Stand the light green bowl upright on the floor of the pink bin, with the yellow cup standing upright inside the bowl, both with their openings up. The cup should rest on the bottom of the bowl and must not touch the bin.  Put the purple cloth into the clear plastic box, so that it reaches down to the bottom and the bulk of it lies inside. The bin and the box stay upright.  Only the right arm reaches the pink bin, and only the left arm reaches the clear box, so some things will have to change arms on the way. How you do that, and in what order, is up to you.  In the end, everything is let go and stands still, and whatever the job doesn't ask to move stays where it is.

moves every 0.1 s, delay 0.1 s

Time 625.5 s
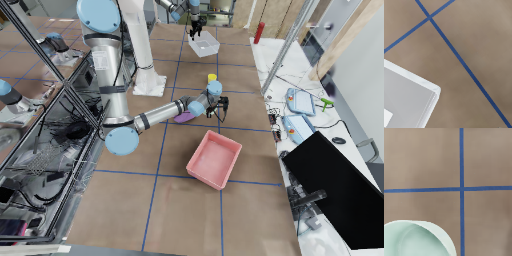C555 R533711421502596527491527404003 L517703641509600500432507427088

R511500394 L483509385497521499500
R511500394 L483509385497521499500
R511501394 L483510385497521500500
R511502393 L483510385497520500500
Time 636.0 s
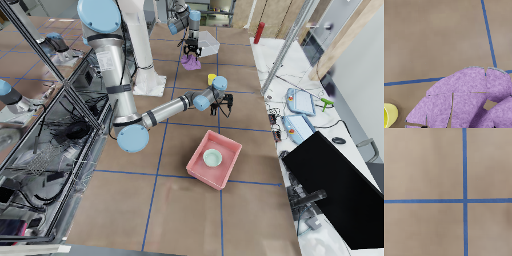C555 R540712438502598521491521403040 L507698560495597477402500519072

R500500613497500501500 L519499612
R500500613 L519499612
R500500613 L519498612
R500501612498500501500 L519498612
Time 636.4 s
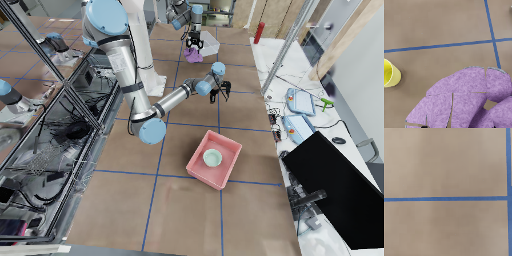C555 R541712465502598519491519402040 L513698587495597477402500519072

R500501613498499500500 L518498611
R500501613497499500500 L518499611
R500501613 L518499611
R500502613 L518499612
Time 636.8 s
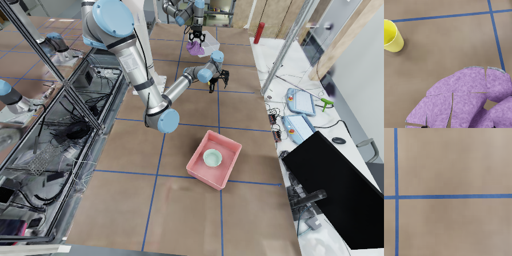C555 R542712491502598517492517402040 L517698613495597477402500519072

R500502612498500501500 L518500612
R500503612498500501500 L518500613
R500503605 L518500613
R500503598 L518501613
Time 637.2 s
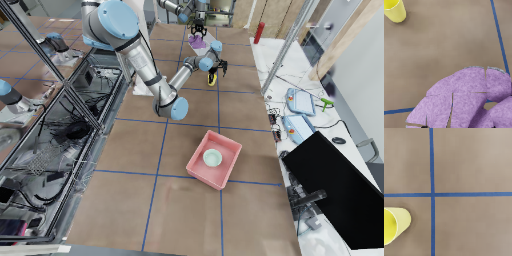C555 R542713518501599516492516402040 L523698640495597477402500519072

R499503580 L518504612
R499503565 L517507612
R499502544 L517513611
R499501528 L517518610
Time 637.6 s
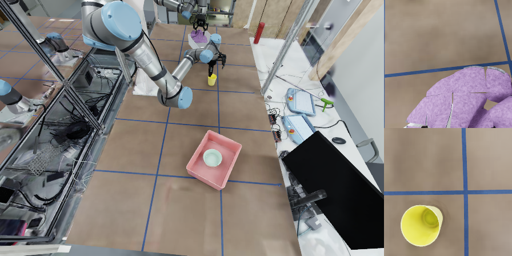C555 R543714536501599515492515401040 L528699666495597477402500519072

R499501516 L515523603
R499500509 L514526596
R499500504 L511524579
L508522564
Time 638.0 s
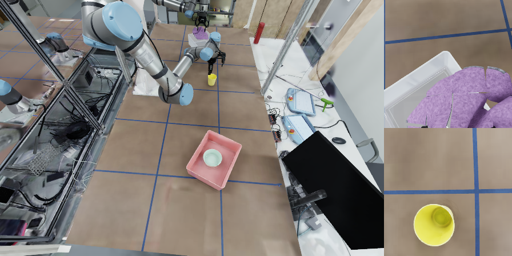C555 R543714540501599515492515401040 L532705690495597477402500519072

L505515543
R500500498 L503510527
R500500497 L501505515
R500500497 L500502508
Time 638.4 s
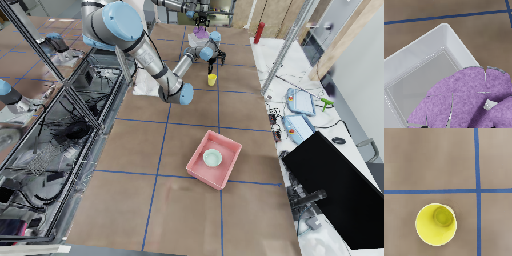C555 R543714541501599515492515401040 L534708700495597477402500519071

R500500498 L500501504
R500501498 L500500503
L499500502
hold
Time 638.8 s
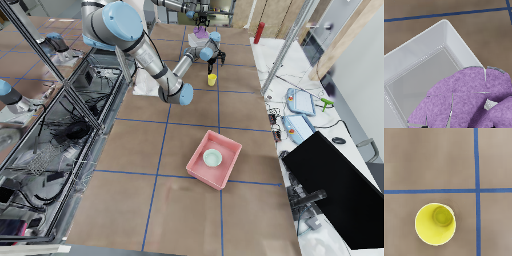C555 R542714540501599515492515401040 L534709700495597477402500519071

hold
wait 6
R505509501 L506505495
R510518502499500500500 L510511491
R516534504 L514526487
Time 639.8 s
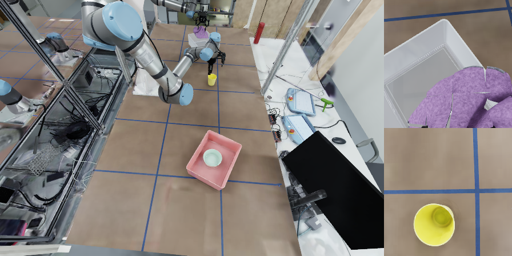C555 R543715540501599515492515401040 L534709700495597476402500519071

R520547506499501499500 L516539486
R518549507 L513551488
R513548507 L509559492
R508541507 L505561495
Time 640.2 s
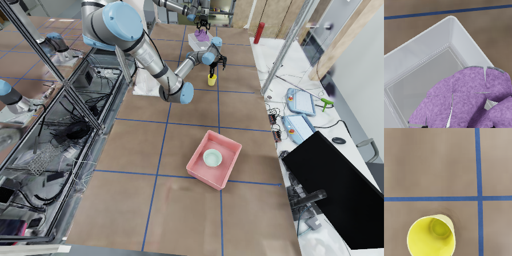C555 R548726541501599514491514401040 L537718697495597477402500519071

R504536506 L502560497
R501532506 L501551499
R500529506 L500542499
R499521505500500500460 L500533500
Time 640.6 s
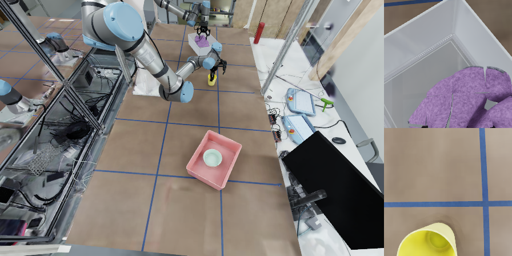C555 R549734542502599514491514401040 L538732696495597476402500519071

R499514503500500500460 L500528500
R499507502500500500460 L500519500
R498503502 L500513500
R498501502500500500475 L500508500
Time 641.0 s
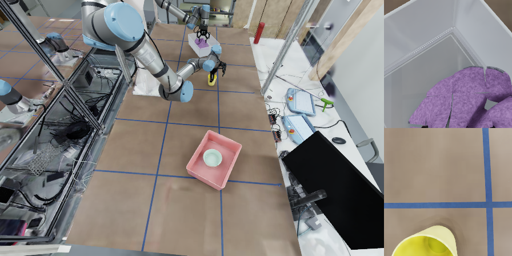C555 R549737542502599514491514401011 L538737696495597476402500519071

R498500502500500500489 L500504500
R499500501500500500495 L500503500
hold
R499493501
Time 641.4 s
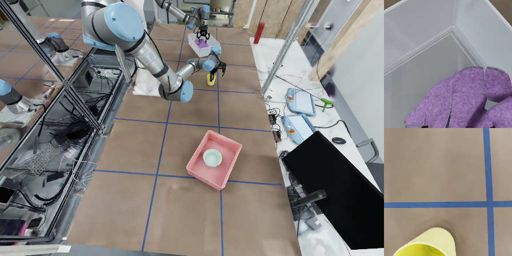C555 R549737543502599514491514401004 L538738696495597476402500519071

R499487500
R500472500
R500459500
R501456499
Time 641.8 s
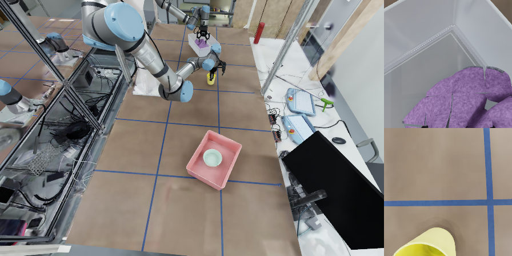C555 R548734543502599514491514401004 L538739696495597477402500519071

R502456499
R502467499
R502477499
R502486499
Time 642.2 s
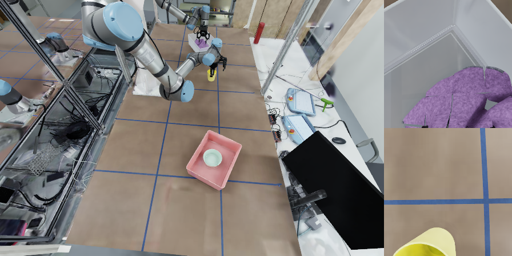C555 R548725543502599514491514401004 L538739696495597477402500519071

R502492499
R502495499
R502497499
R501498499
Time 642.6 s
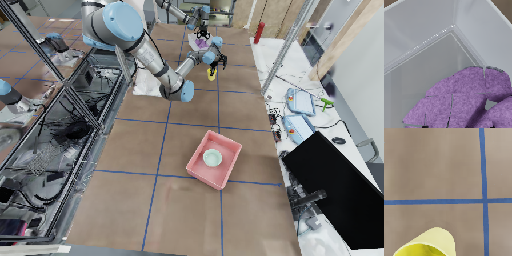C555 R549723543502599514491514401004 L538739696495597477402500519071

hold
hold
hold
hold
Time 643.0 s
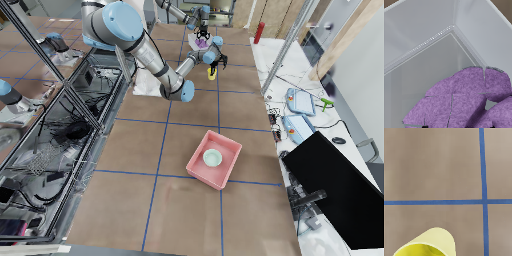C555 R549722543502599514491514401004 L538739696495597477402500519070

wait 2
R500495491 L500499500500500500517
R499489483 L500499500500500500517
R499476466 L500499500500500500518
R498466452 L500499500500500501518
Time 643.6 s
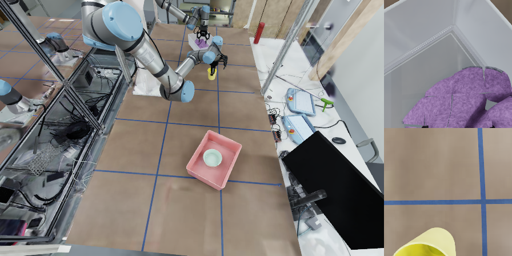C555 R549721541502599514491514401004 L538738696495597477402500519074

R497455437 L500500500500500501514
R497448426 L500500500
R496448416 L501491502
R496449410 L502481504
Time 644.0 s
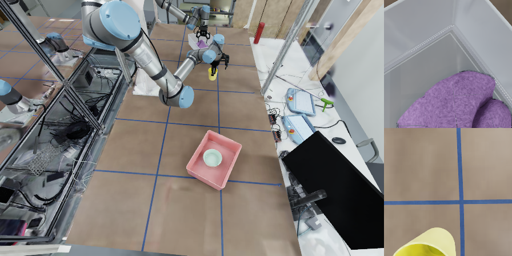C555 R548710525502599514491514401004 L538738697495597477402499519087

R495457404 L502464508
R495463400 L502450512
R494473397 L502433513501498499500
R494481395 L503420513502497499500
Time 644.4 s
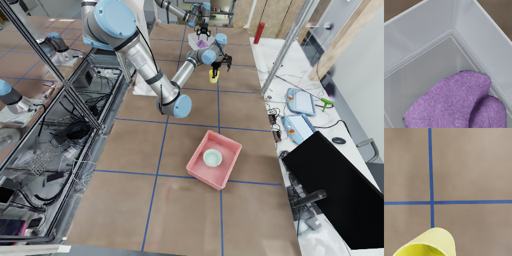C555 R547700502502599514491514401004 L538729698495597477402499519087

R494489394 L502426510508489499500
R494494394 L502436508514481498500
R494496393 L501449506518476499500
R495498393 L500460505520474499500
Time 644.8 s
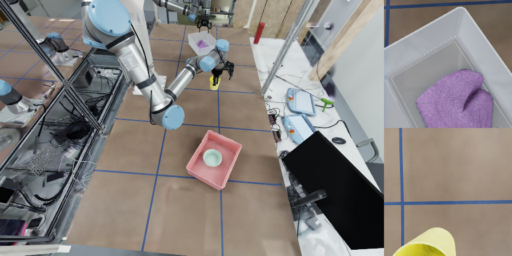C555 R545697477502599514491514401004 L539712701498599483400499509087

R495498393 L500469504517477500500
R495499393 L499475503514481500500
R494499393 L499483502509487501500
R494499393501499500496 L500490500506492500500
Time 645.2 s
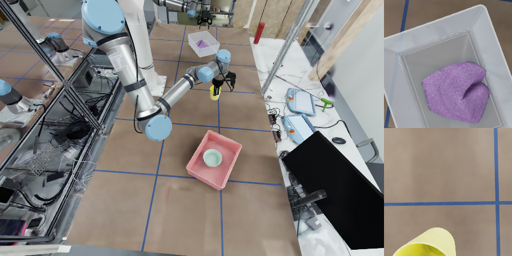C555 R544697451502599514491514401004 L539705702500600497401499490087

R494499393 L500495500503496500500
R494499393 L500498499
R494499393
R495500393
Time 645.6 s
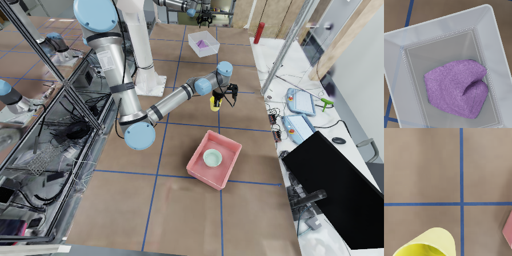C555 R543696425502599515491515401004 L539703702500600499401500486087

R495501393
R495502393
R494505393
R494508393
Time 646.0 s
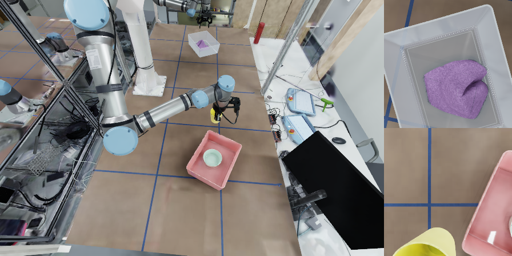C555 R541697399502599515491515401004 L539703702500600500401500486087

R494512393
R494517394
R495520401
R495522408
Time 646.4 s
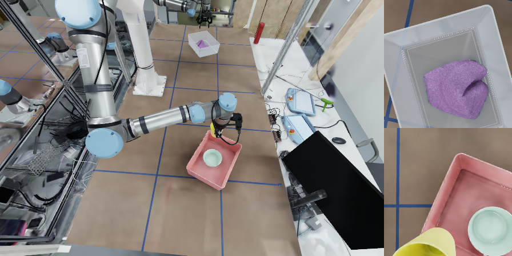C555 R540700374502599515491515401004 L539703701500600500401500487087

R496521424
R496518439
R497513459
R498508475
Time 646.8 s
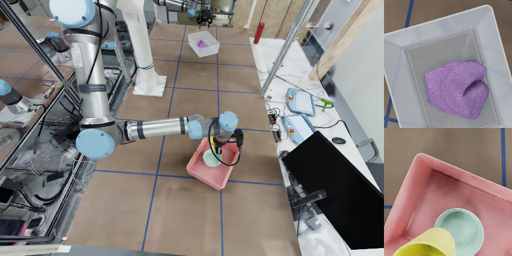C555 R539704357502599515491515401004 L539703701500600500401500487087

R499505486
R499503493
R499502497
R499501498
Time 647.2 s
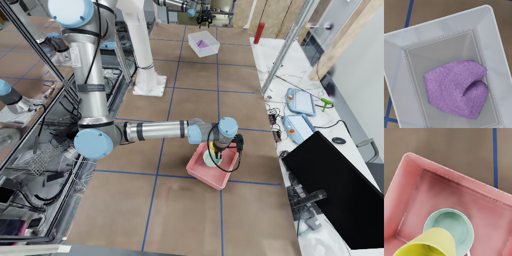C555 R539705354502599515491515401004 L539703701500600499401500487087

hold
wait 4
R497511501
R494522502
R490540503
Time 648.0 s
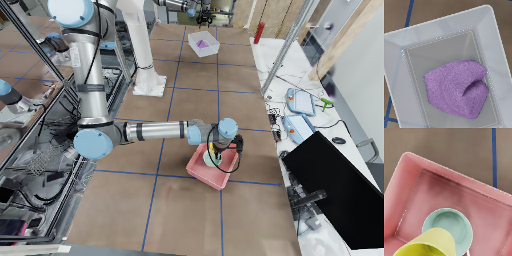C555 R538706353502599515491515402004 L539703702500600500401500486087

R487556504
R489565503
R491569502
R494560502
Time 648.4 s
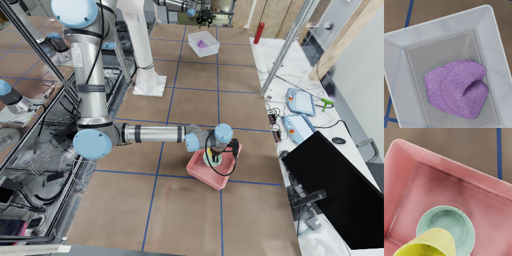C555 R536720354502599515491515402004 L539703702500600500401500486087

R496550501
R498539501
R499530501
R500520501
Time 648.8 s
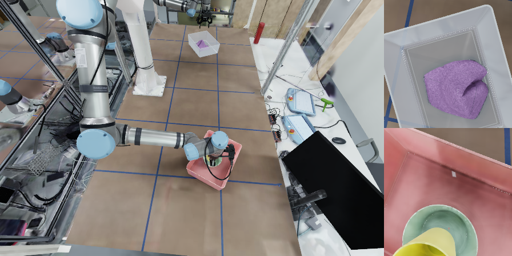C555 R534731354501599515491515402004 L539703702500600500401500486087

R501512501
R501507501
R501503501
R501502502
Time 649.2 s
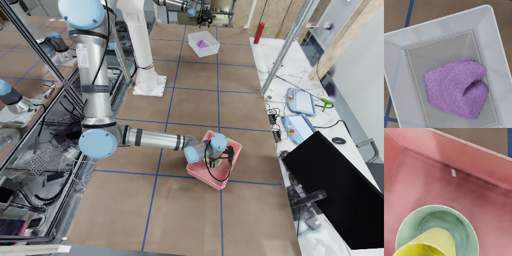C555 R534734354501599515491515402004 L539703702500600500401500486087

R501501502
hold
hold
hold
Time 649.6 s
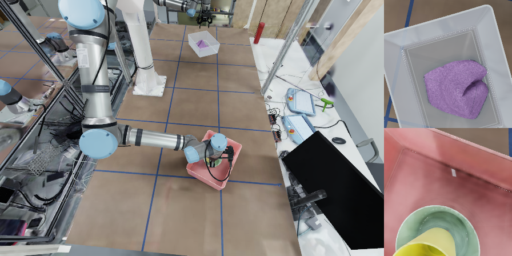C555 R535734354502599515491515401004 L539703702500600500401500486087

hold
hold
R500499499500500501526
R500499499500500501526
R500499499500500501526
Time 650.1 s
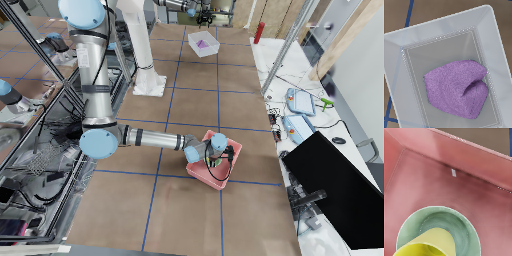C555 R535735354501599515491515401004 L539703702500600500401500486087

R500499499500500501526
R500499499500500500513
hold
R500491499
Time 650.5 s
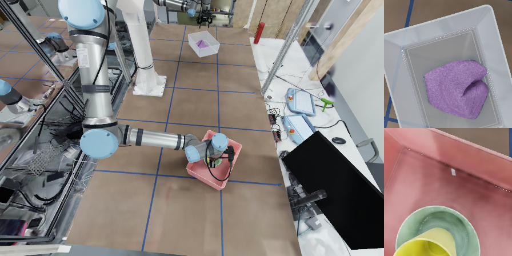C555 R535734354501599515491515401030 L539703702500600500401500486087

R500483498
R497468497
R494455495
R484441498
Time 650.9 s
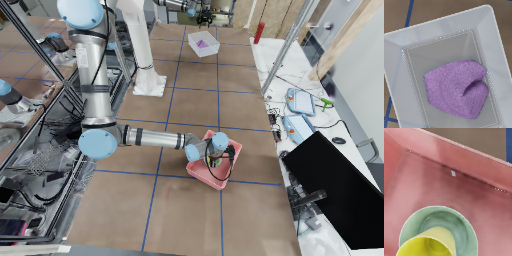C555 R535729353501599515491515401030 L539703702500600500401500486087

R474431502
R468430505
R465432507
R469443506
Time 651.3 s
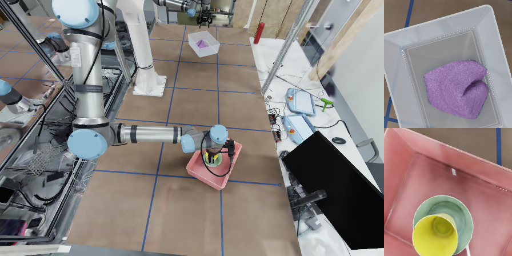C555 R529713354501599515491515401030 L539703702500600500401500486087

R473454505
R482469504
R488481503
R493490502
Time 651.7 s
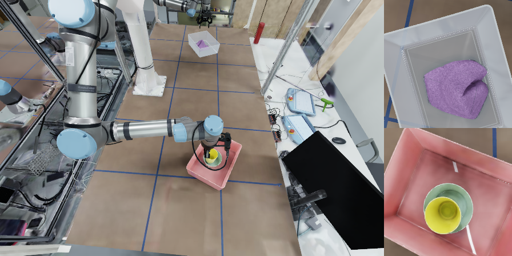C555 R523703355501599515491515401030 L539703702500600500401500486087

R496496501
R498498500
hold
hold
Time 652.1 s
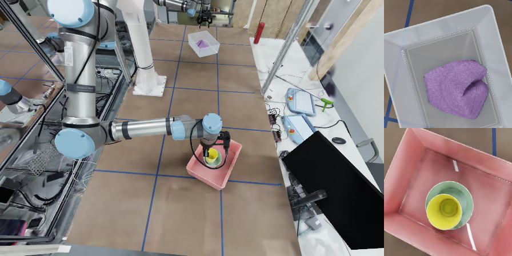C555 R522701355501599515491515401030 L539703702500600500401500486087

hold
hold
hold
hold
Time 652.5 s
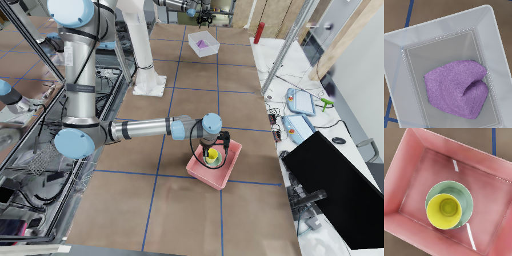C555 R522701355501599515491515401030 L539703702500600500401500486087

hold
hold
hold
hold
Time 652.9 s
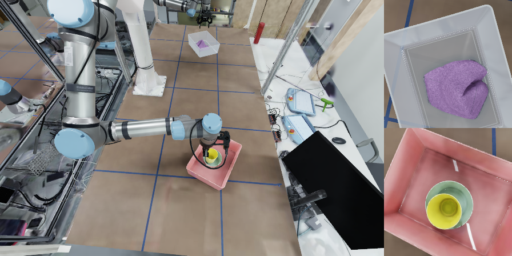C555 R522701355501599515491515401030 L539703702500600500401500486087

hold
hold
hold
hold
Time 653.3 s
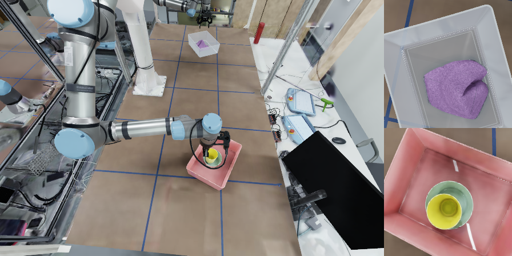C555 R522701355501599515491515401030 L539703702500600500401500486087

done
